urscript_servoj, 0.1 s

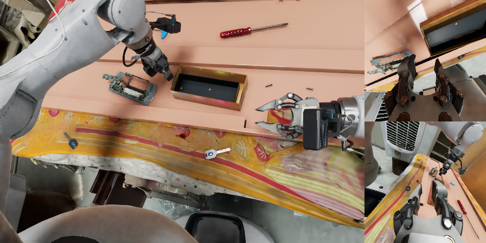R joints -46 -15 34 -94 -83 -44 -66, 346 -194 208, 0 100 0, 91 0 42, 24. L joints -11 -78 9 -53 -14 8 -84, 511 82 134, -8 -5 -100, -51 -86 9, 43. Camera 148 -198 732, 32 31 -90, 11 -95 -29
servoj([-0.8004, -0.2596, 0.5854, -1.6440, -1.4521, -0.7672, -1.1481]) # right
rq_move(203) # right
servoj([-0.1985, -1.3580, 0.1568, -0.9334, -0.2531, 0.1461, -1.4739]) # left
rq_move(163) # left

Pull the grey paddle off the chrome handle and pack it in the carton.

rq_move(205) # right
servoj([-0.2202, -1.2822, 0.2052, -0.9874, -0.3356, 0.4004, -1.4462]) # left
rq_move(162) # left
